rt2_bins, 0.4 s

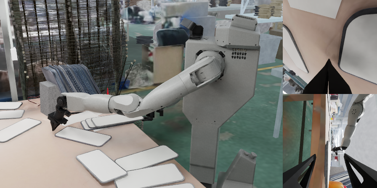R 422 -57 27, 25 97 -4, 3 3 100, 79. L 871 311 25, 40 3 -91, -91 13 -40, 0. Base. Head 25 57. Camera -169 1829 895, 29 -89 -34, -95 -31 0

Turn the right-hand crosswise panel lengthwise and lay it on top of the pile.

0 99 161 130 128 127 131 2 128 127 121 128 128 128 255 128 128 128 128 128
